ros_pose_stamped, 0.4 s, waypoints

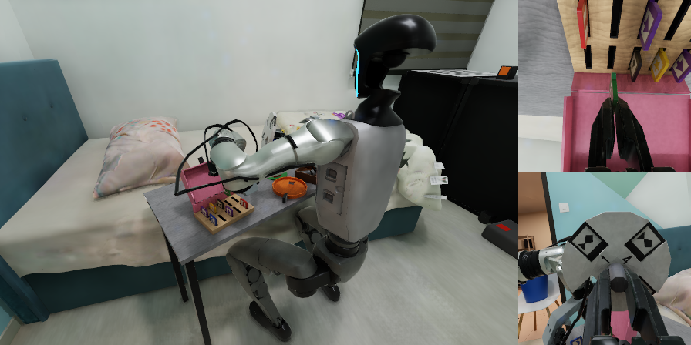R 234 69 325, 45 73 52, 88 -45 -14, 15. L 278 229 172, 34 3 -94, -11 99 -1, 4. Camera -272 501 563, 70 -51 -49, -59 -81 0
right_pose: {position: {x: 0.2337, y: 0.0691, z: 0.3255}, orientation: {x: -0.447, y: -0.201, z: -0.723, w: 0.487}}
right_gripper: {position: 0.0149}
left_pose: {position: {x: 0.2778, y: 0.2293, z: 0.1717}, orientation: {x: -0.055, y: 0.983, z: 0.006, w: 0.174}}
left_gripper: {position: 0.0037}

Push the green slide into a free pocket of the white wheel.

right_pose: {position: {x: 0.2337, y: 0.0691, z: 0.3254}, orientation: {x: -0.447, y: -0.201, z: -0.724, w: 0.486}}
right_gripper: {position: 0.0000}
left_pose: {position: {x: 0.2498, y: 0.2029, z: 0.1923}, orientation: {x: -0.143, y: 0.962, z: -0.195, w: 0.127}}
left_gripper: {position: 0.0000}
